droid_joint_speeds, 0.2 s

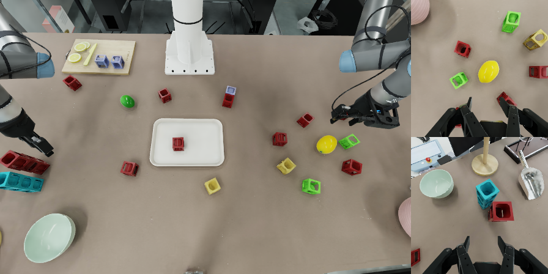R joints 56 -81 98 -73 110 76, 569 -520 111, 22 -14 -97, -51 -86 0, 72. L joints -63 -92 -97 -106 -128 -25, 495 608 114, -1 3 -100, -19 -98 -3, 72. Camera 804 10 700, -41 7 -91, 5 100 5

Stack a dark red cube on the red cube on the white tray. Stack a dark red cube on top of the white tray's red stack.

[0.00, 0.00, 0.00, 0.00, 0.00, 0.00, 0.18, -0.26, 0.55, -0.21, -0.21, -0.12, 0.34, 0.18]
